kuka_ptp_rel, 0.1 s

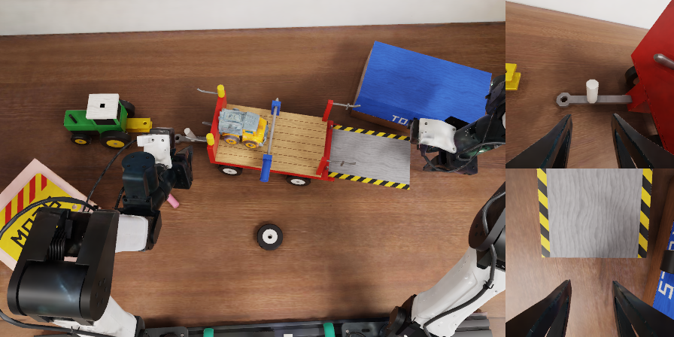R joints -25 113 88 -70 -19 -105, 338 -352 98, 6 34 -94, 98 -20 -2, 41. L joints -8 102 26 47 11 -10, 394 167 62, 83 -29 -48, -19 -95 26, 39. Camera 23 28 898, 36 -2 -93, -4 -100 0

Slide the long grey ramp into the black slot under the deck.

R: GRIP(40.3)
L: PTP_REL {A1 -0.12, A2 0.25, A3 0.19, A4 0.08, A5 -0.07, A6 -0.03}
L: GRIP(40.0)
